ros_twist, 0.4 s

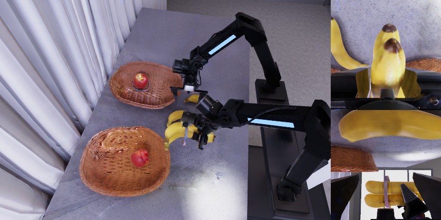R 391 -70 101, 3 88 -47, -100 3 -1, 83. L 347 80 131, 40 -8 -91, 16 99 -1, 38. Camera 407 532 958, 7 -55 -83, -99 -13 0

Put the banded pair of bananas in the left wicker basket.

right_twist: {linear: {x: 0.046, y: -0.038, z: 0.007}, angular: {x: -0.08, y: 0.05, z: -0.33}}
right_gripper: {position: 0.084}
left_twist: {linear: {x: 0.086, y: 0.052, z: 0.058}, angular: {x: 0.00, y: 0.00, z: -0.12}}
left_gripper: {position: 0.000}
